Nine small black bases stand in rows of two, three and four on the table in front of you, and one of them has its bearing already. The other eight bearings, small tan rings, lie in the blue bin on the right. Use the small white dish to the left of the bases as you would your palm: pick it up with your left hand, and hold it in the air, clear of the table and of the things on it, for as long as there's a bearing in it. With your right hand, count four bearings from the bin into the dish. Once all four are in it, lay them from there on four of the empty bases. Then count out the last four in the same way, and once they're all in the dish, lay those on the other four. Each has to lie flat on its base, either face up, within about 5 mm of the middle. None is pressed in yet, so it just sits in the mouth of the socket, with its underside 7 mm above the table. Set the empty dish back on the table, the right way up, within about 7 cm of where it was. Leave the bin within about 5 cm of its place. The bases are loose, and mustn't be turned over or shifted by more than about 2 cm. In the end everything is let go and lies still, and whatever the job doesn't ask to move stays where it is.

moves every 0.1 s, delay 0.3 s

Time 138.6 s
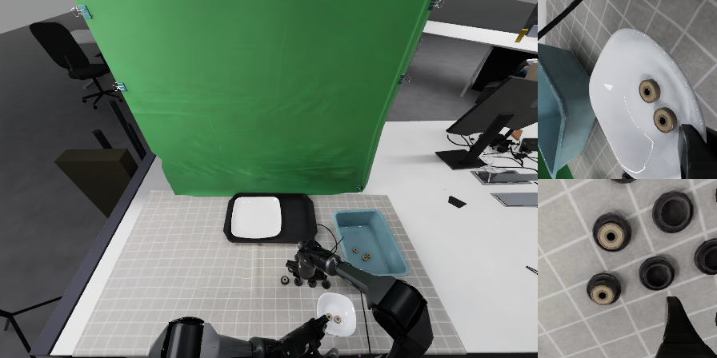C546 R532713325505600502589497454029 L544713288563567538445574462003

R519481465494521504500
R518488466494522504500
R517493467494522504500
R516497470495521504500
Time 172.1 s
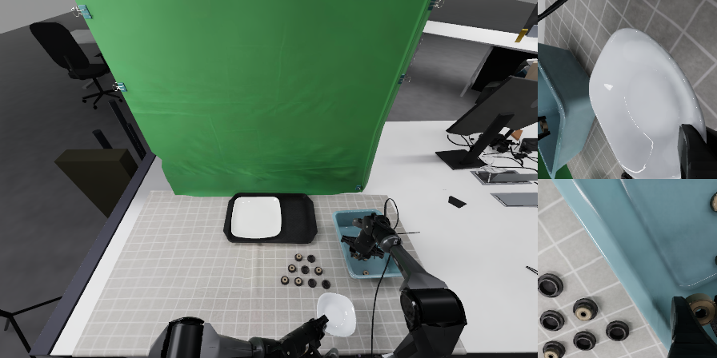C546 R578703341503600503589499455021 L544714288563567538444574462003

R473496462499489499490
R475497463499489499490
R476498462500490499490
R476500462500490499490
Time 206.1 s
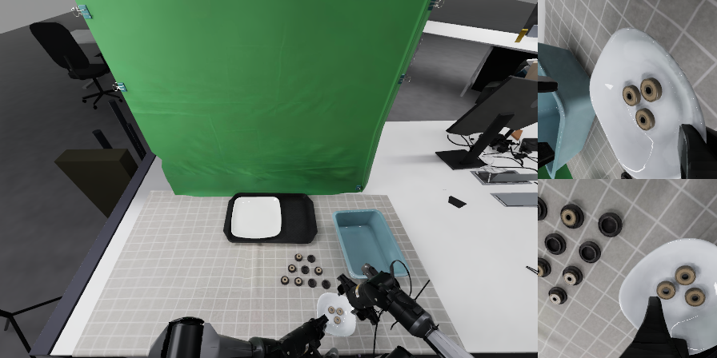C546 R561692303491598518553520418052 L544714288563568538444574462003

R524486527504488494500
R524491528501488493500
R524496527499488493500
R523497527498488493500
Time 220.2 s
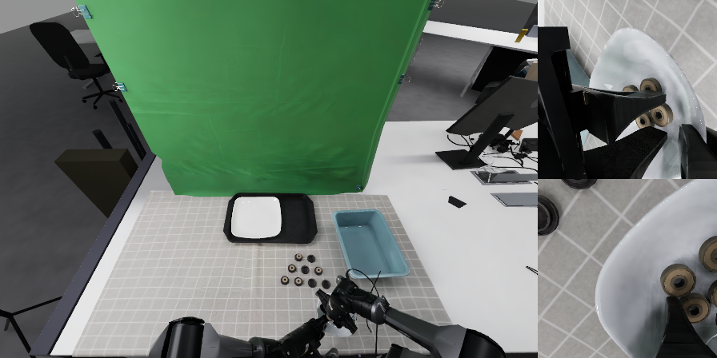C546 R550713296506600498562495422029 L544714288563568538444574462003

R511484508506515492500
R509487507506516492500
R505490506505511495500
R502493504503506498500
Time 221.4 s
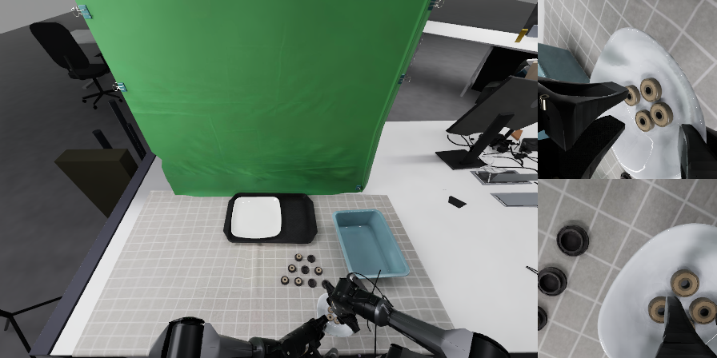C546 R556709299518598505540497409029 L544714288563568538444574462003

R501499502
R501499502
R501499502
R501499502
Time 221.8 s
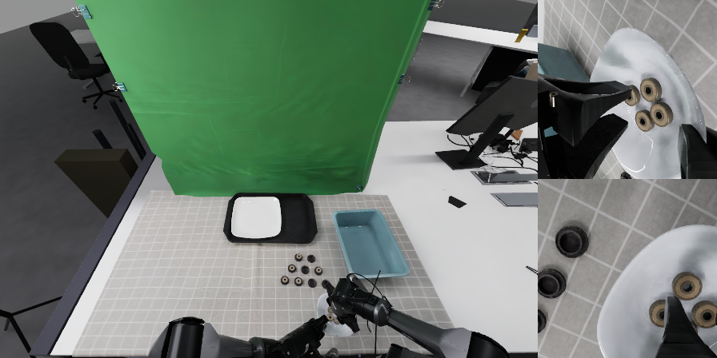C546 R556709299518598505540497409029 L544714288563568538444574462003

R501499502
hold
hold
hold
hold
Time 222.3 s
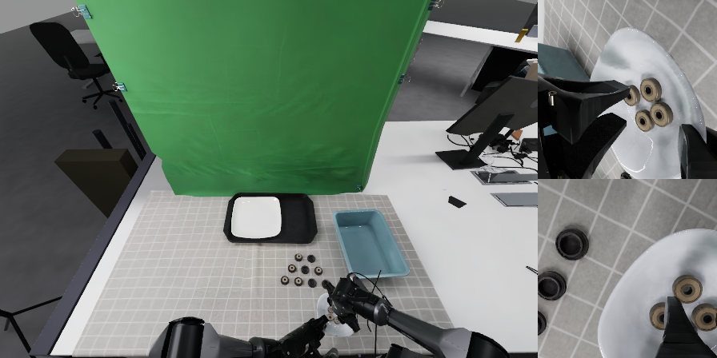C546 R557709300518598505540497409029 L544714288563568538444574462003

R502504501
R504508502
R505511502
R504512501
R503512500
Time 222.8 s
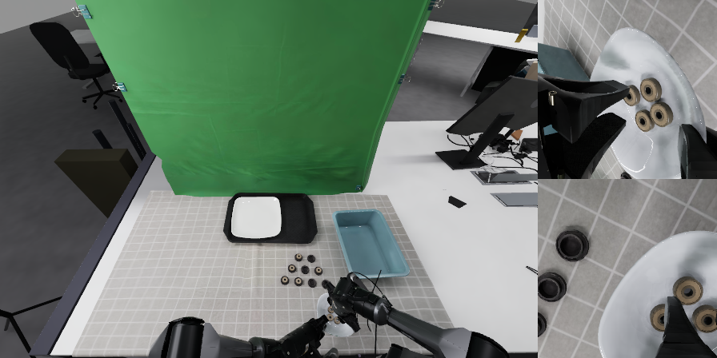C546 R557710300518598505540498408029 L544714288563568538444574462003

R502511499
R501509498
R501508498
R501509499
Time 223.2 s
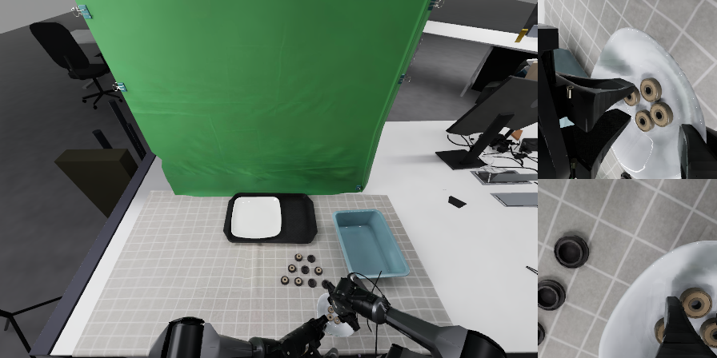C546 R558713301518598505540498409029 L544714288563568538444574462003

R501507498
R501505498
R502504498
R502504498
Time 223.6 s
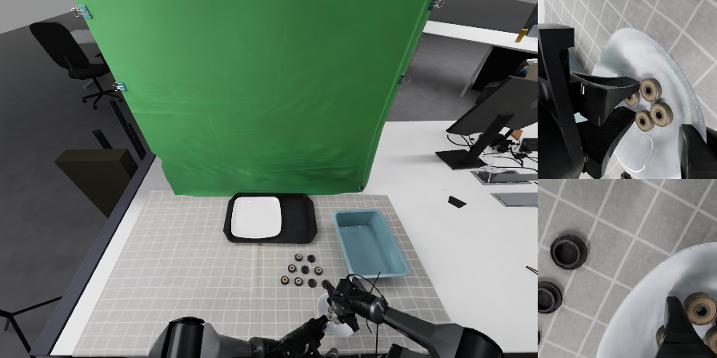C546 R558715301518598506541498409029 L544714288563568538444574462003

R502503498499501500480
R502503498499501500480
R503502497499501499489
R503502497499501499489
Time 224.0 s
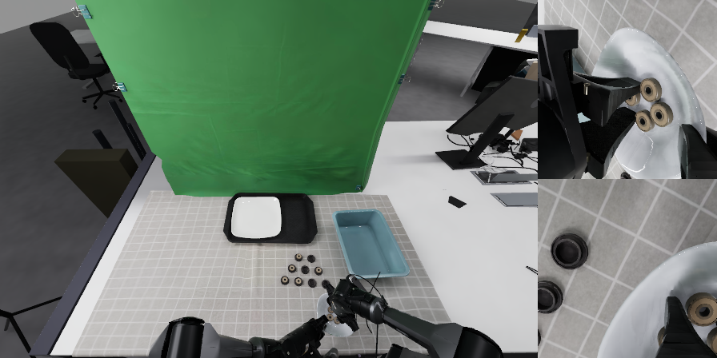C546 R558715301517598506541499409021 L544714288563568538444574461003

R503502497499501499489
R502501498
R502501498
R502501498
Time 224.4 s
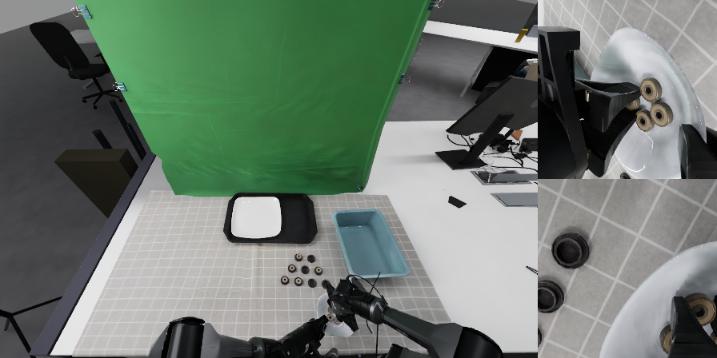C546 R558715301517598506541499409021 L544714288563568538444573461003

R502501498
R502500499
R502500499
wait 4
R501493499
R501486499
R498475504
R491464512
R481461525503498505490
R472463534504498507490 L500503499
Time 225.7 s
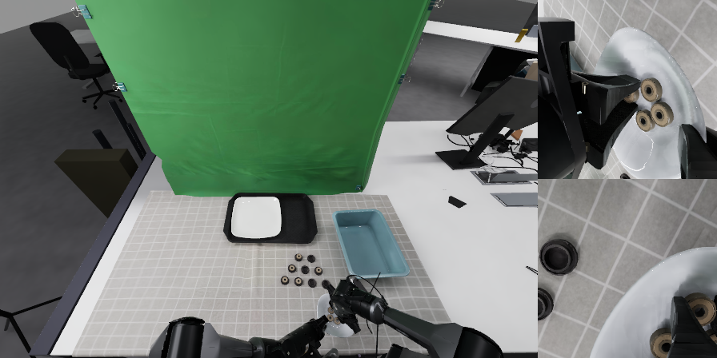C546 R560714299522598502539493408021 L544714288563568538444574462003

R471470533504498507490 L500504498
R470483536503498506490 L500504498
R468492539503498506490 L500503498
R466496542503498506490 L500503498
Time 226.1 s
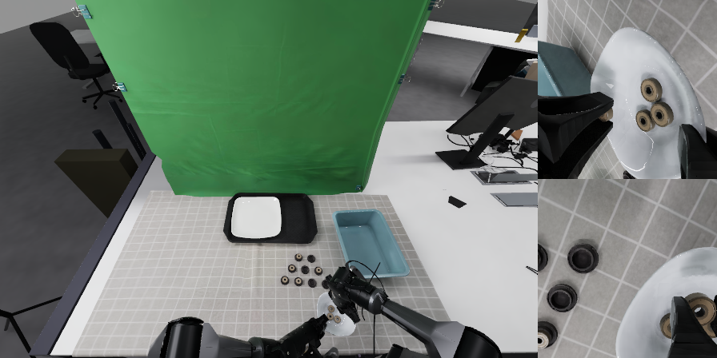C546 R557705306522598502539493408021 L544713288563567539445574462003

R466503542504498506490 L500503499
R466510542505498507490 L500503499
R466514541505498507490 L500503499
R465514543505498507490 L500503499
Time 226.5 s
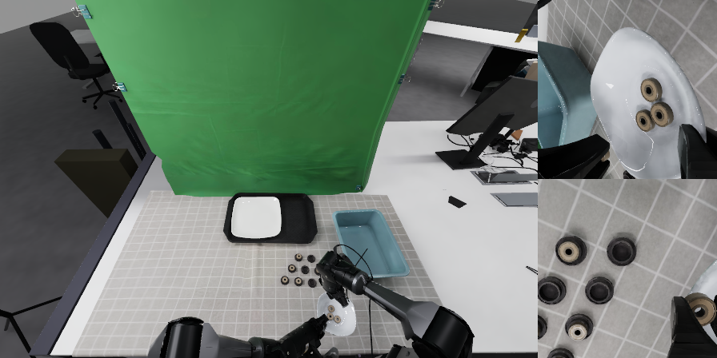C546 R550706316523597499538490408021 L544713288563567539445574462003

R464512545506498508490 L500502499
R465509543506498508490
R470503534506498508490
R472500530506498507490
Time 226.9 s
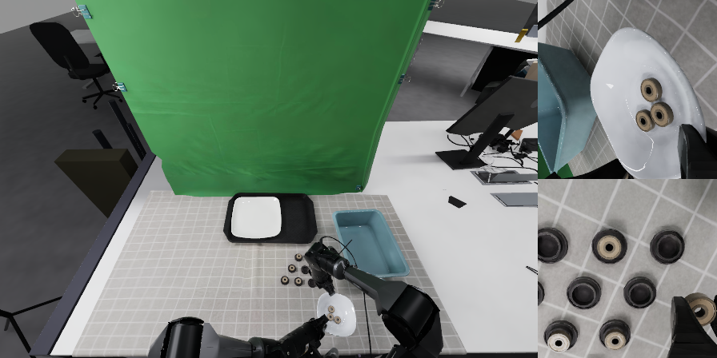C546 R544714326523597498538489408021 L544713288563567538445574462003

R474498529506498507490
R474497529506498507490
R476496526506498507490
R477494523506498507490
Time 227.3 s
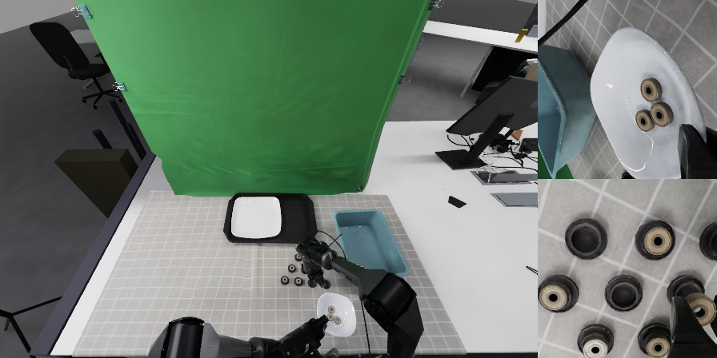C546 R539719333522598498538489408021 L544713288563567538444574462003

R480492519505498506490
R482491516505498506490
R484489513505498506490
R485489511505498506490
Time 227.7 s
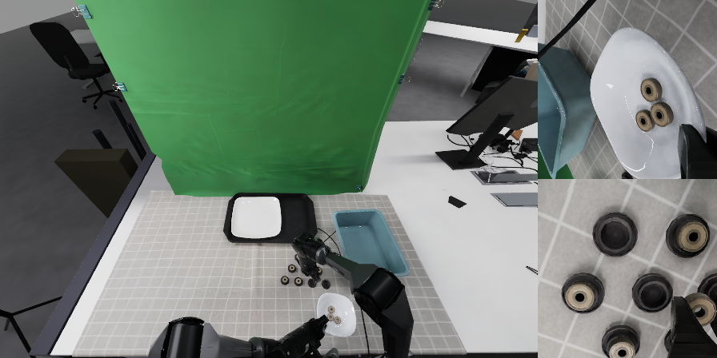C546 R537721337521598498538490408021 L544713288563567538444574462003

R486489511505498506490
R486489511505498506490
R488490509505498505490
R492495507504499504490
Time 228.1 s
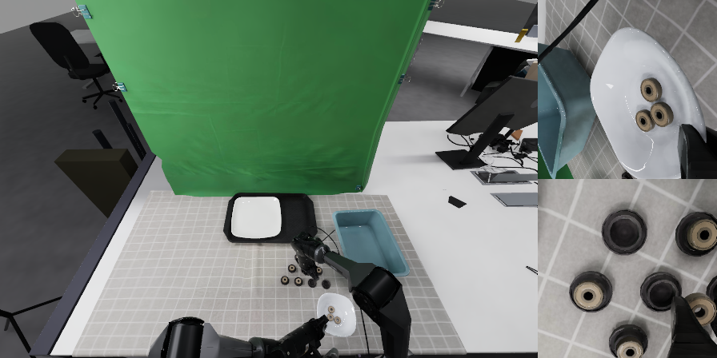C546 R536721338520598499539491408021 L544713288563567538444574462003

R496500505503499503490
R498503503
R500506502
R503507501
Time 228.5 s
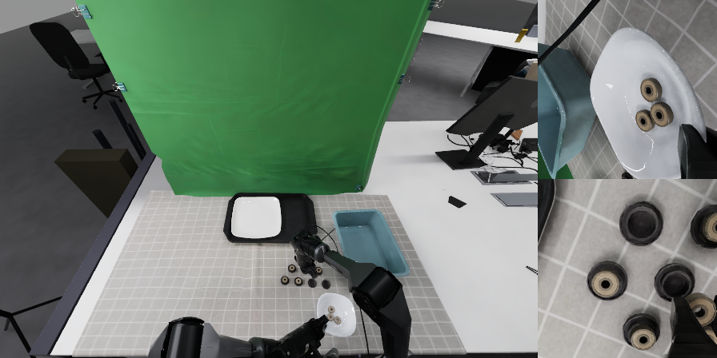C546 R534720340517599502540495409021 L544713288563567538444574462003

R504507499
R504505498
R503505497
R503504497
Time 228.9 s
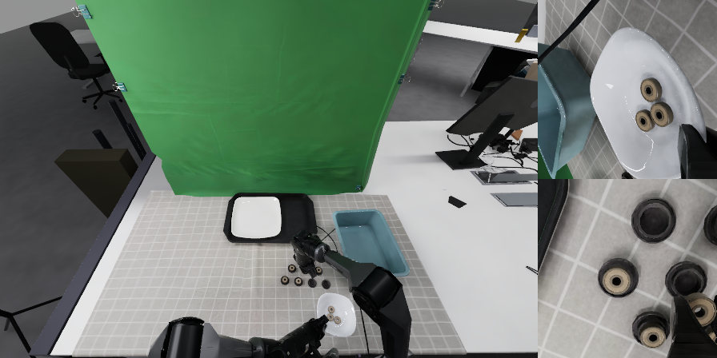C546 R533720342515599504541497409021 L544713288563567538444574462003

R503504497
R503504497
R502503498
R501502499
hold
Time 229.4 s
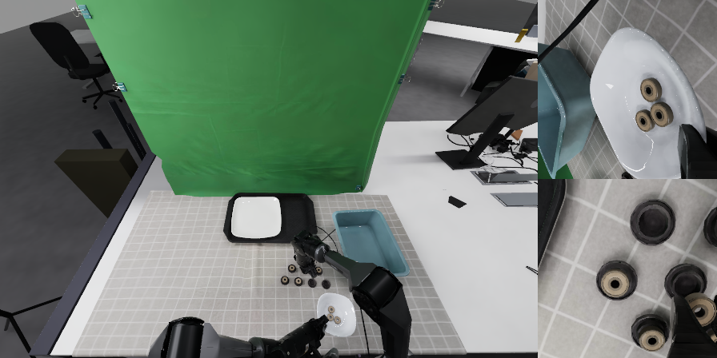C546 R534721341515599503541497409021 L544713288563567538444574462003

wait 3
R502506501
R503512502
R503514503
R502513502
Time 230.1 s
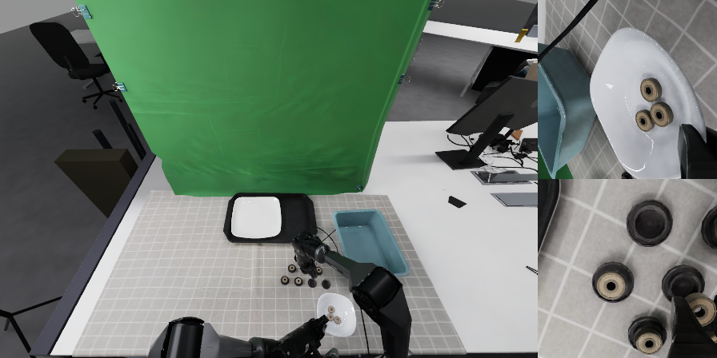C546 R534722341515599503541497409021 L544713288563567538444574462003

R502509502
R502507501
R501504501
R501503501
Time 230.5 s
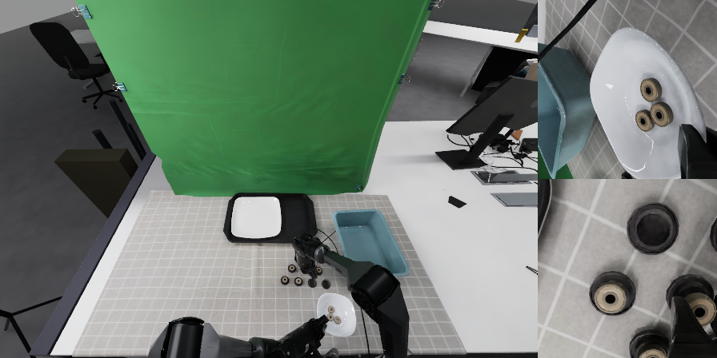C546 R535726341515599503540497408021 L544713288563567538444574462003

R501501501
hold
R501501501500500499519
R501501501500500499519
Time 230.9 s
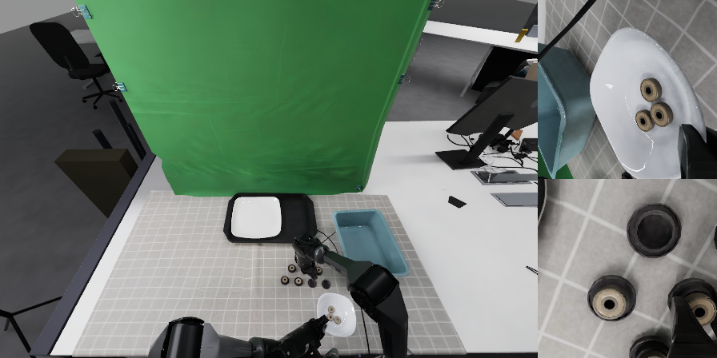C546 R535727342515599503540497408021 L544713288563567538444574462003

R501501501500500499513
hold
hold
hold
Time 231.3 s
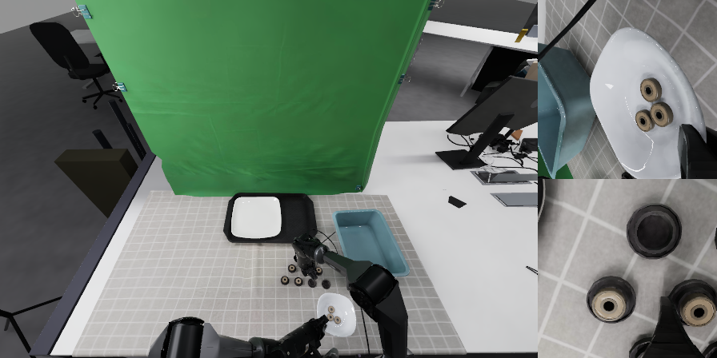C546 R535727341515599503540496409039 L544713288563567538444574462003

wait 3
R499495500
R499492500
R499486500
R499481500
R500475499501491500490
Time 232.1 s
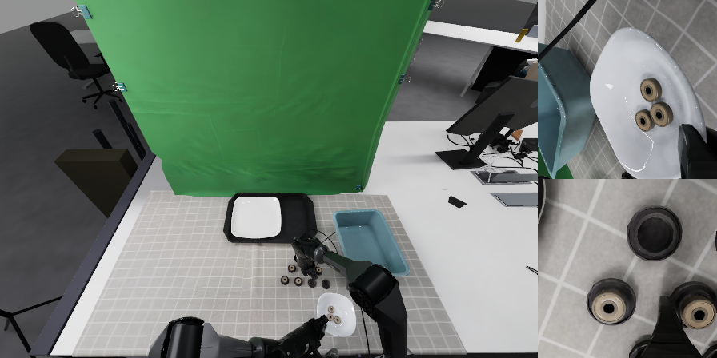C546 R535727342516599502540496409039 L544714288563567538444574462003

R500471497501483500490
R503467488502476500494
R507466480502474499500
R511470470501475499500
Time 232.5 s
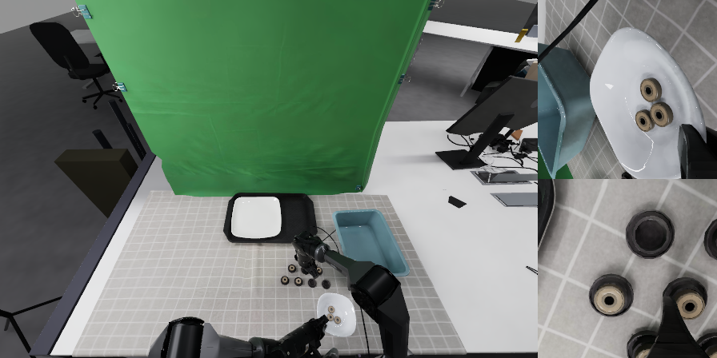C546 R536722341517599503546495411030 L544714288563567538444574462003

R514475463500476498500
R513482466500481498500
R514484465501482499500
R515485463501482499500
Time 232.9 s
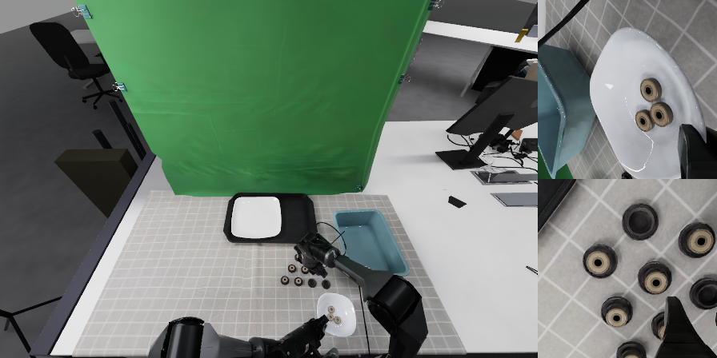C546 R538711335515598509567497426029 L544714288563567538444574462003

R516485461501482499500
R515488461502481500500
R516492460501481500500
R516495462501482500500
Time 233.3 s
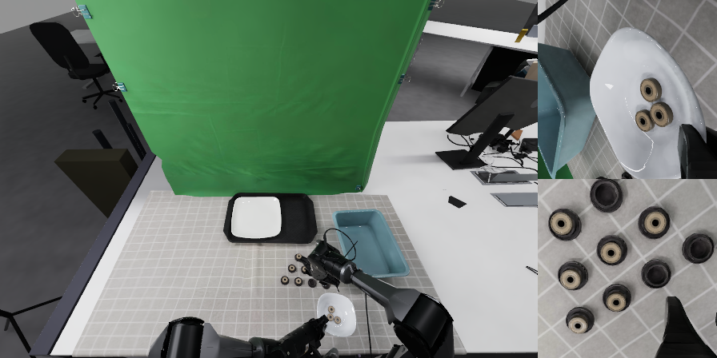C546 R543706323514598513580496440029 L544714288563567538444574462003

R510497474501487500500
R508499478501487500500
R507501480502487500500
R507502480502487500500
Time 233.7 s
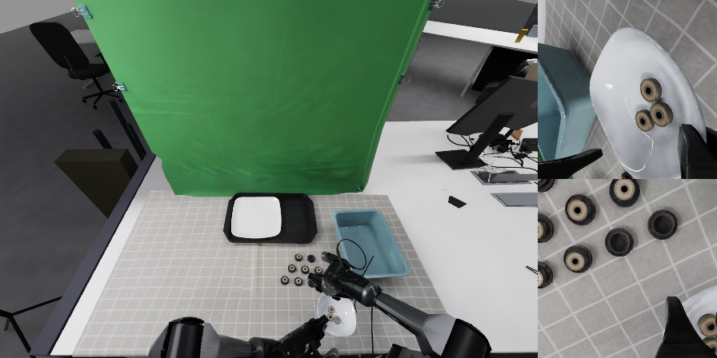C546 R548703312512598516589496455029 L544714288563567538444574462003

R506502483501488500500
R504501486501490501500
R502501491501493501500
R500500494501495501500
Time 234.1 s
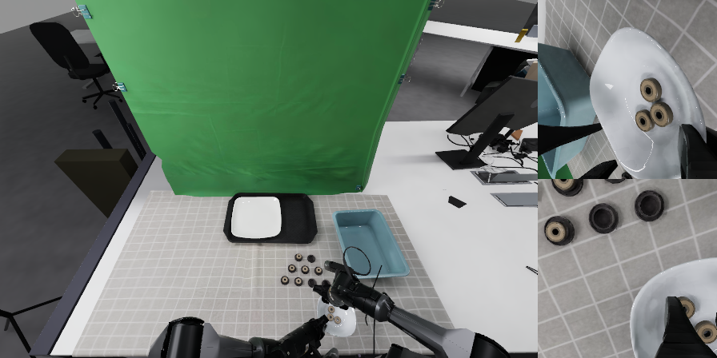C546 R551704305511598517594495465029 L544714288563567538444574462003

R499500497501497501500
R498503497
R498507497
R497509497
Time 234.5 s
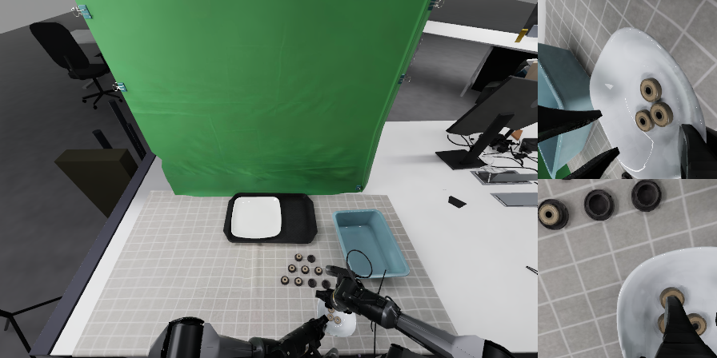C546 R552703304510598518595496470029 L544714288563567538444574462003

R496509497
R496509497
R497507498
R498505498
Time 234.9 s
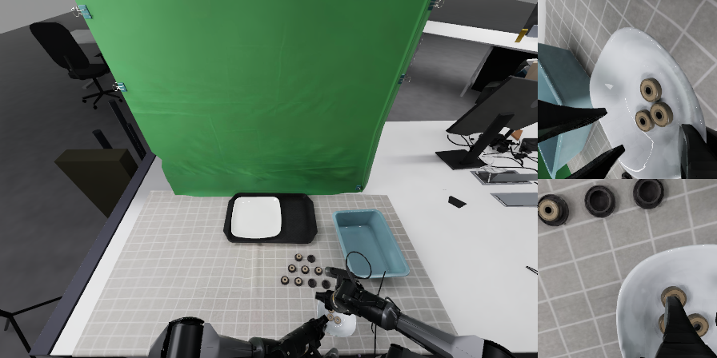C546 R551705303510598519596496471029 L544714288563567538444574462003

R499504498
R499504498
R499504498
R499503498
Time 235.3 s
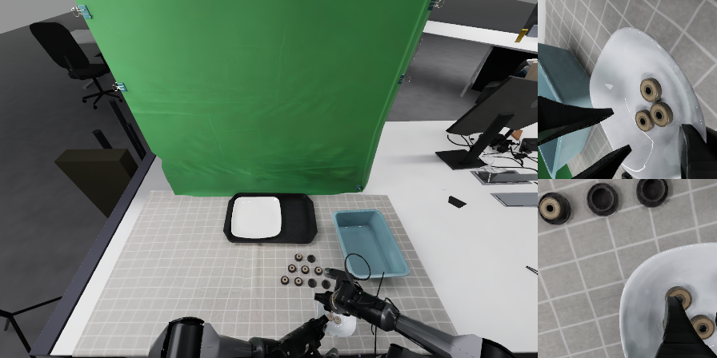C546 R551706303509598519596497471029 L544714288563567538444574462003

R499503499
hold
hold
hold
hold
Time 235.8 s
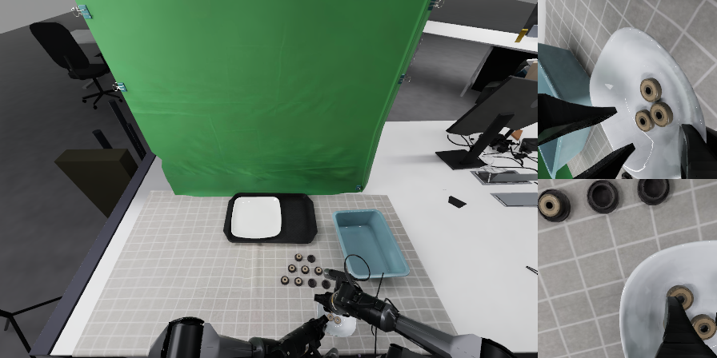C546 R551707302509598519596497472029 L544714288563567538444574462003

hold
R499502498498493500500
R498504497496486500500
R498508497494480501500
R498510497493479501500
R498513498493480502500
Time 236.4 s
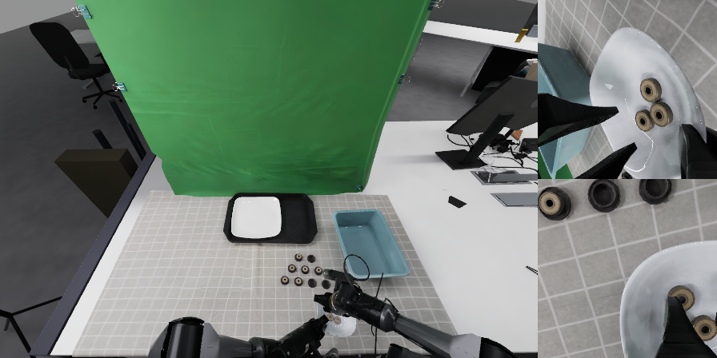C546 R550707302508598519597496478029 L544714288563567538444574462003

R498513499494482502500
R499510500496487501500
R499508500498493501500
R499507500
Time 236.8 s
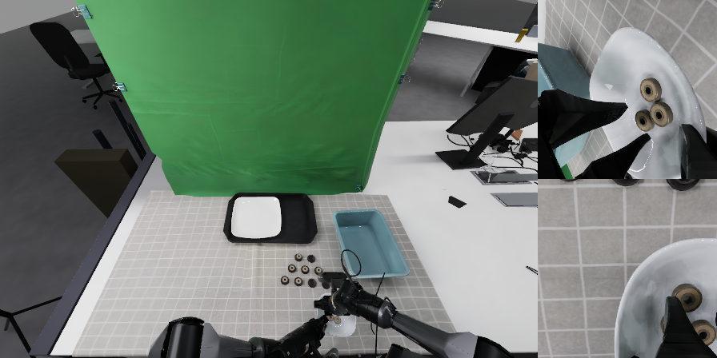C546 R550711301504599513600496501029 L544714288563567538444574462003

R499508500
R499506500
R499506500
R500506500
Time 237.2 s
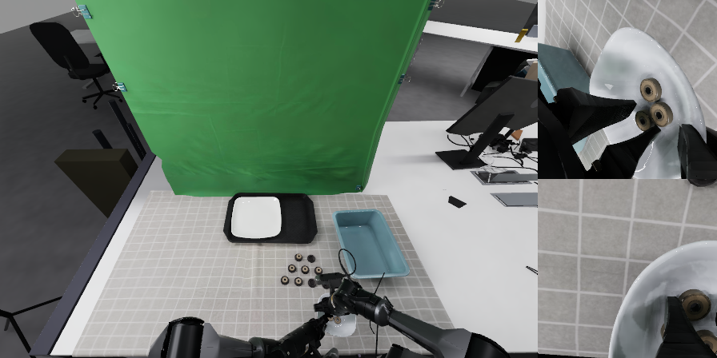C546 R550714301503599512600496507029 L544714288563567538444574462003

R500505500
R500504500
R500502500 L500498500
L500498500
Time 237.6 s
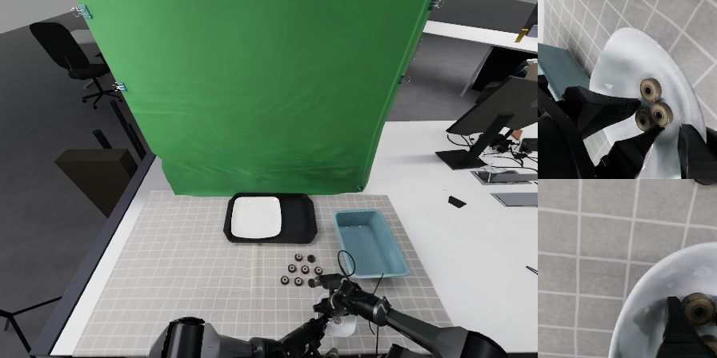C546 R550715301503599512600496508029 L544714288563568538444573461003

R500502500499501501480 L500498500
R500502500499501501480 L500498500
R500501500499501501489
R500500499499501500489 L500498500
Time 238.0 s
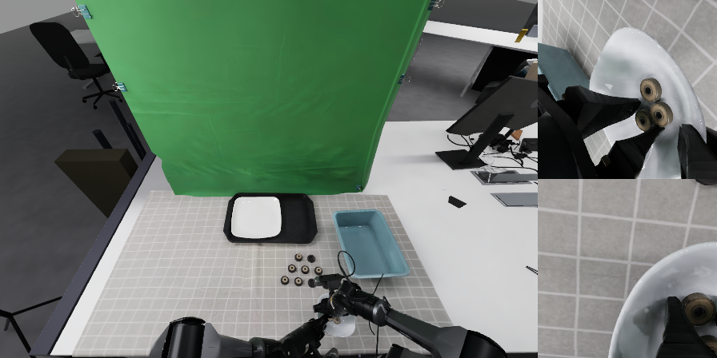C546 R550716301503599512600496508021 L544714288563568538444573461003

R500500499499500500489 L500498500
R500500499 L501498500
L501498500
L500498501
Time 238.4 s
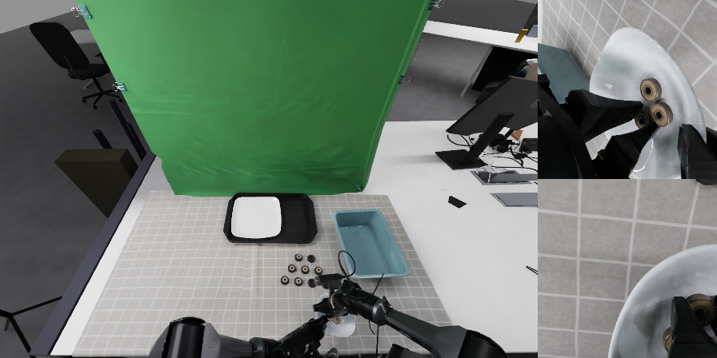C546 R550716301502599511600497507021 L543714288563568538444573461003

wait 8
R500493501
R500486501
R498476505500501500490
R496468510501503500490
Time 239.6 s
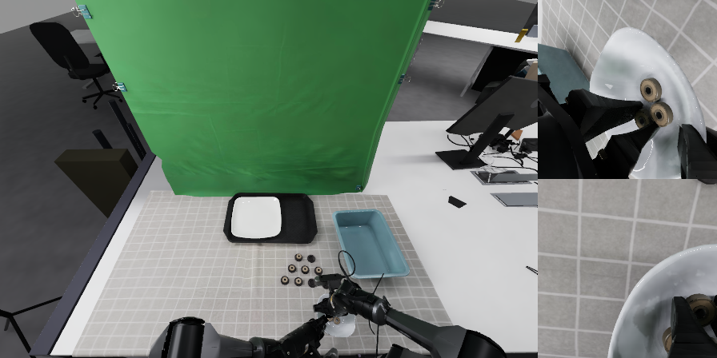C546 R550716301502599511600497507021 L543714288563568538444573461003

R489466521501503501490 L500504500
R485468530501503502490 L499506500
R487477527501502502490 L499505500
R486485530501502501490 L499505500
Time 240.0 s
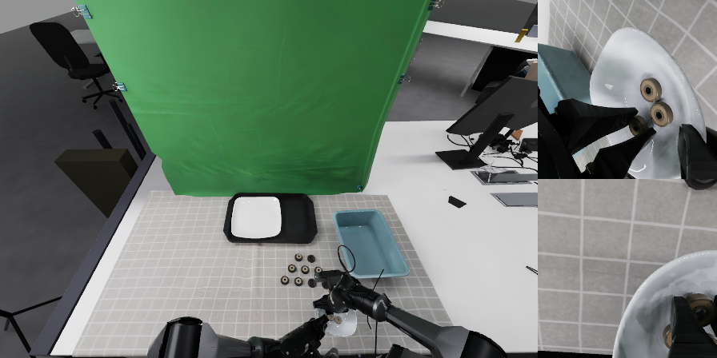C546 R549709304504599510600496506021 L544712288564567538445574462003

R484490533500502500490 L499505500
R485492530 L499505500
R488507525501502501490 L500503500
R490520521
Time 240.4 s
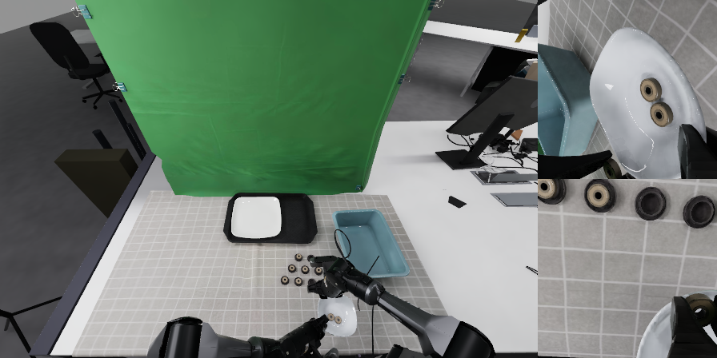C546 R544704314504599509600496503021 L544713288564567538445574462003

R490526519501502501490
R491518516502502502490
R493515513502502502490
R494513511502502502490
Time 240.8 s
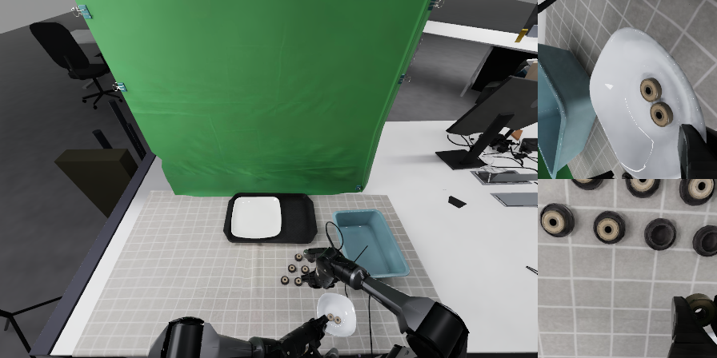C546 R541710321505600507600495501021 L544713288563567538444574462003

R494513510502502502490
R495512508502502502490
R496510507501502502490
R498506505
